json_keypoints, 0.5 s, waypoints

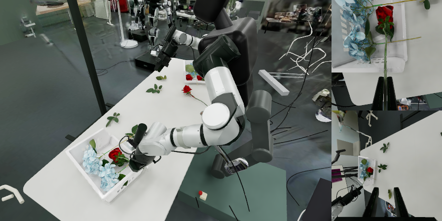R 401 -17 344, 28 57 -77, -3 -80 -60, 31. L 169 533 160, 34 7 -94, -28 -95 -17, 4. Camera -157 845 880, 38 -65 -66, -87 -50 -1
{"right": {"points": [366.9, -84.9, 437.0, 401.4, 3.9, 359.6, 399.7, -37.1, 328.8]}, "left": {"points": [127.9, 525.1, 272.1, 165.1, 521.8, 157.5, 171.9, 544.9, 161.6]}}

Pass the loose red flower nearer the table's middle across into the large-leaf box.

{"right": {"points": [366.8, -85.0, 436.9, 401.6, 4.1, 359.9, 399.7, -37.6, 328.5]}, "left": {"points": [128.9, 523.6, 273.3, 163.1, 505.9, 156.7, 177.8, 555.3, 165.2]}}
